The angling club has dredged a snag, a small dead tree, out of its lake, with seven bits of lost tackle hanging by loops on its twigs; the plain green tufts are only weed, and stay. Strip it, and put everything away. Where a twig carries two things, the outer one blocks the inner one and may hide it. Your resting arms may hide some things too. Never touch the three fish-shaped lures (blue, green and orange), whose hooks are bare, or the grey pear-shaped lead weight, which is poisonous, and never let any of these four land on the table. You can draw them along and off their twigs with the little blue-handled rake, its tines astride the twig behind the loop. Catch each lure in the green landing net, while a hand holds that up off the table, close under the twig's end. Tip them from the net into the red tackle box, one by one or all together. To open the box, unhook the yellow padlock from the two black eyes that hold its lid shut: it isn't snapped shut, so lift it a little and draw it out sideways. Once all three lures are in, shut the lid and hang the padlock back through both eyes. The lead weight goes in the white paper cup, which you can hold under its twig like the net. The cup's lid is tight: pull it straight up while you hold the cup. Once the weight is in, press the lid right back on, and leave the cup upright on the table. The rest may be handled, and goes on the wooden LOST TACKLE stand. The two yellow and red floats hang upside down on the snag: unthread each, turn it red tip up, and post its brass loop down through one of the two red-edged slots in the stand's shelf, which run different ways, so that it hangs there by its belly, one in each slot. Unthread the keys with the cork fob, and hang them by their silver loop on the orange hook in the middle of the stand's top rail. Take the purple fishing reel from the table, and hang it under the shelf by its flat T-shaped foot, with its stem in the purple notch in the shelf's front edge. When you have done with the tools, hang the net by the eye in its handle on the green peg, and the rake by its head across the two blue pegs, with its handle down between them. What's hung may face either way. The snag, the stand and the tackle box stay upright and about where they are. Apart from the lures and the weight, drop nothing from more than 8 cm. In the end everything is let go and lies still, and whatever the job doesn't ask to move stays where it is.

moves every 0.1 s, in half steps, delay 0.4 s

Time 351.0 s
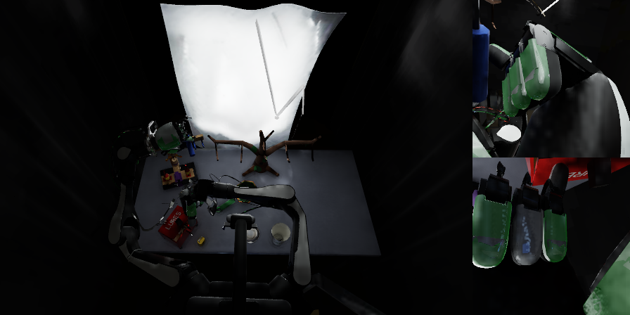C556 R448776358453556432541446426069 L449722419563576517574435516019

R508518494
R507514492
R505514494
R505518494497498500500
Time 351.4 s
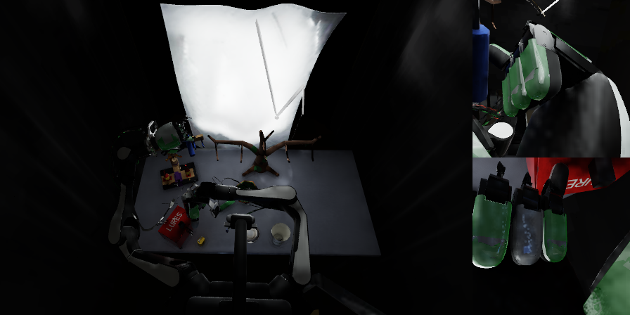C556 R450781357453556431541445427069 L449722419563576517574435516019

R507518492
R506516495
R505510496
R505508496
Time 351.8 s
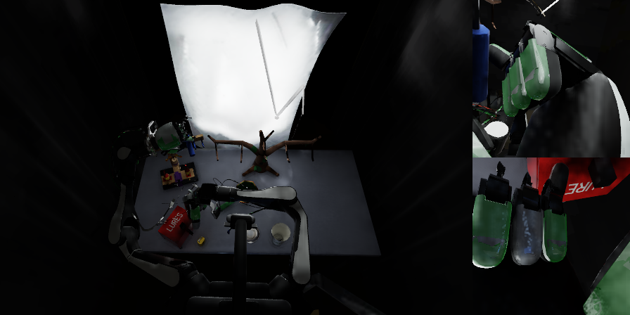C556 R451784357454556431541444428069 L449722419563576517574435516019

R505508496
R505508496
R505508496
R505508496
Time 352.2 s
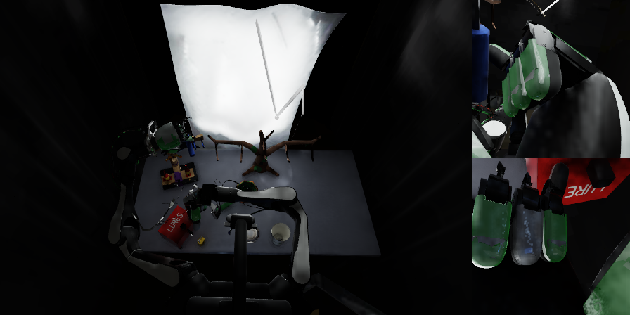C556 R451785357454555430541444428069 L449722419563576517574435516019

R505508496
R503508498
R503506498
R503506498
R502476496
R502446496
R508450497510488503500
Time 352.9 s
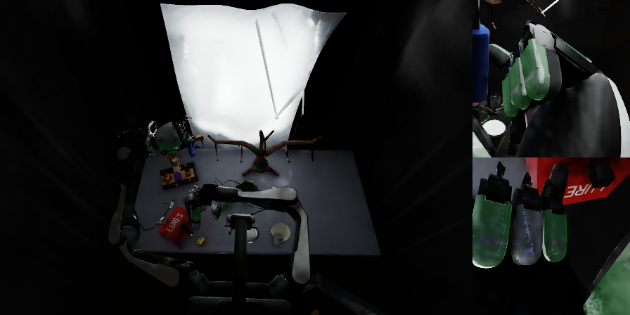C556 R451785357454555430542444428069 L449722419563576517574435516019

R507462500524478509500
R512486496528472511500
R516498491527472510500
R514502492528472511500
R514502492528470511500
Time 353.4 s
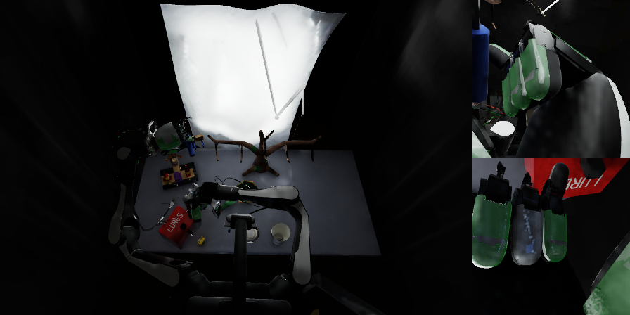C556 R453779356457558431545447428069 L449722419563576517574435516019

R513502490526470511496
R511502492526470511500
R510502490526470511500
R512500489526470511500
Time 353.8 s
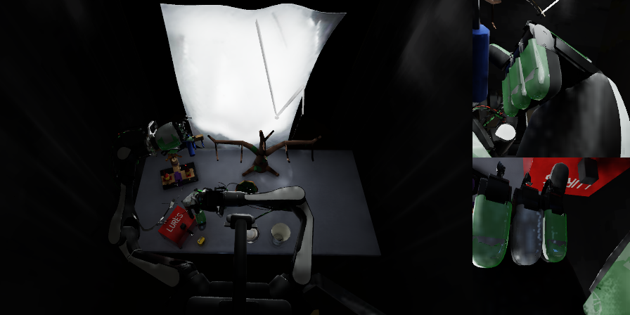C556 R456781355466569436561464429069 L449722419563576517574435516019

R510498487526470511500
R509498488527470510500
R508500487527470510500
R506498485526470511500
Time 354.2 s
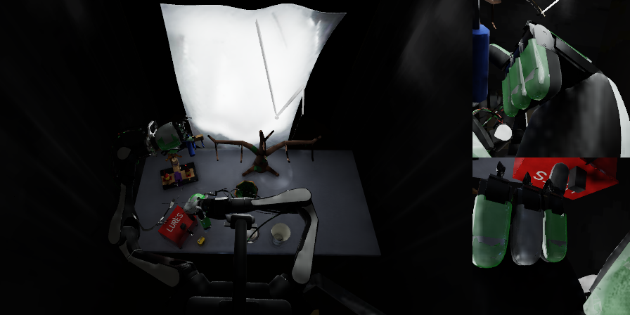C556 R458783354475578443576479438069 L449722419563576517574435516019

R507498482526470511500
R506498485526470511500
R505498484526470511494
R504496485524470509494
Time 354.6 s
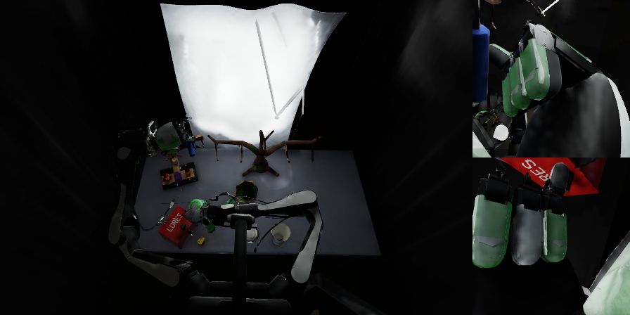C556 R460784352481587454588494453069 L449722419563576517574435516019

R502496486527470510494
R502496486527470510500
R502498486526470508500
R502498486524472509500
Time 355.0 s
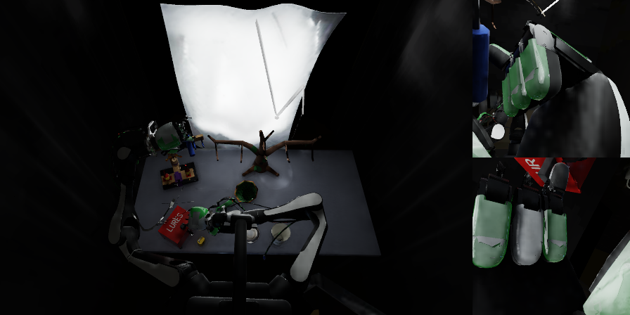C556 R462785349484593466596506472067 L449722419563576517574435516019

R500500487527472510500
R500500490529470508500
R497502490526470508495
R497502490524472509495
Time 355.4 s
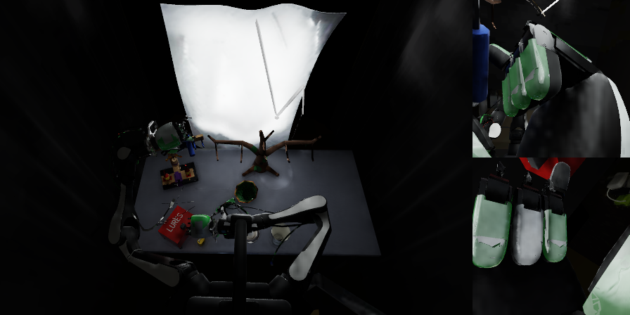C556 R463786347485597481599514493064 L449722419563576517574435516019

R498504491527474510495
R498506494530474510500
R495508494529470506500
R496506498517482510500
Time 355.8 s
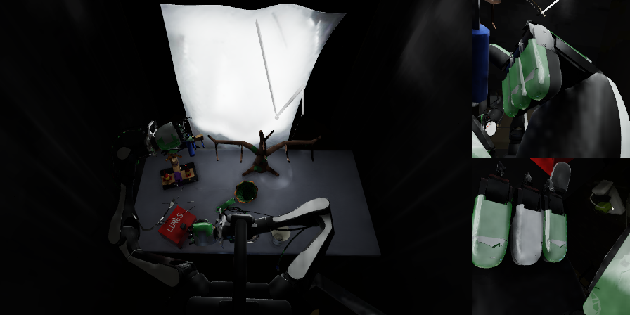C556 R463787345482598497597518516061 L449722419563576517574435516019

R498508501516486511500
R501518502516484511500
R502528496517480510500
R500528500526476511500
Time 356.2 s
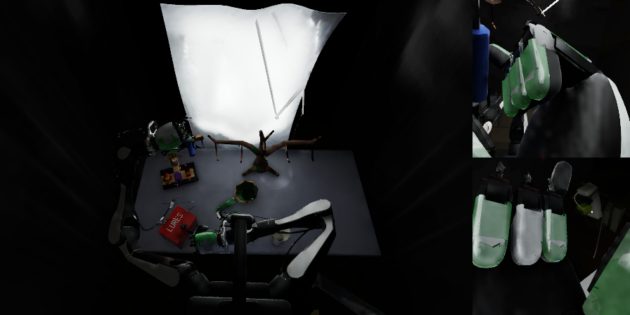C556 R462789342477597512591516539059 L449722419563576517574435516019

R498524504527476510500
R498530504526476511500
R498530504528474514500
R500538503525474514500
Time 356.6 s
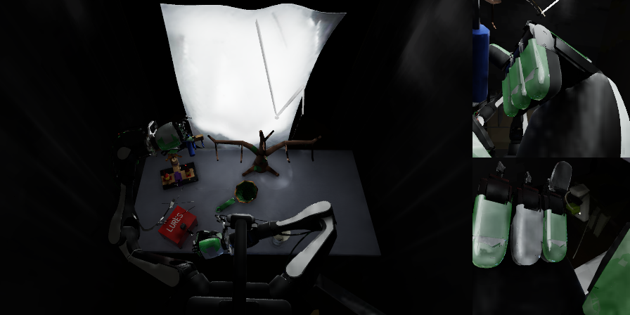C556 R462792340468592522583516553059 L449722419563576517574435516019

R500536503522478513500
R496526505514486509500
R495520506509492506500
R492516506510492507500
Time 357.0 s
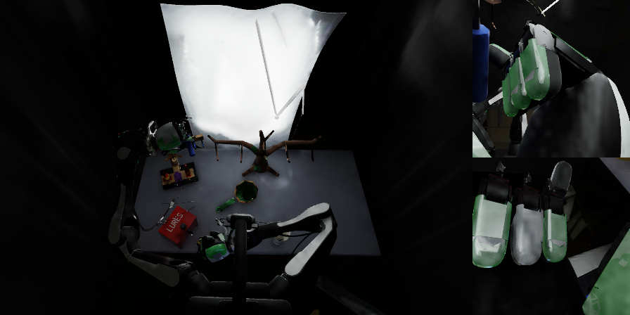C556 R463798340457584533571510570059 L449722419563576517574435516019

R492516509508494507500
R493516508506494505500
R492512509506494505500
R492512509506494505500
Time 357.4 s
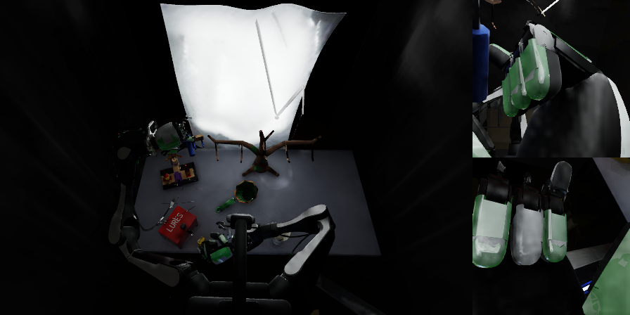C556 R463804340449578537563505577059 L449722419563576517574435516019

R492512509506496505500
R493508508505498504500
R493502508
R493496508
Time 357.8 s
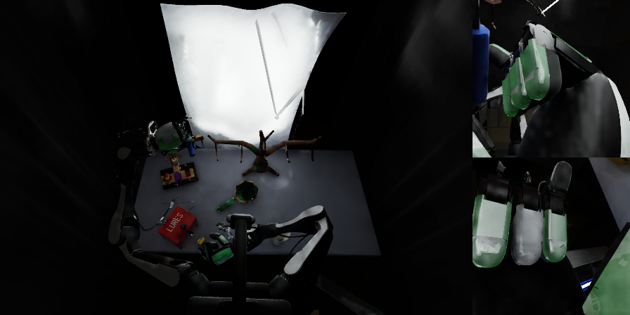C556 R463807340444574537559504580059 L449722419563576517574435516019

R493494508
R493494508
R493494508
R493494508
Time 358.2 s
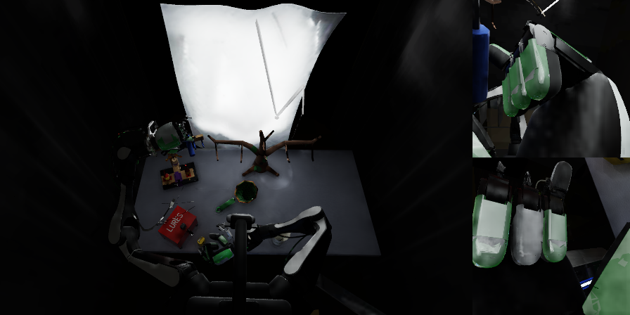C556 R463809340443573538558503581059 L449722419563576517574435516019

R496496505
R496496505
R498498504
hold
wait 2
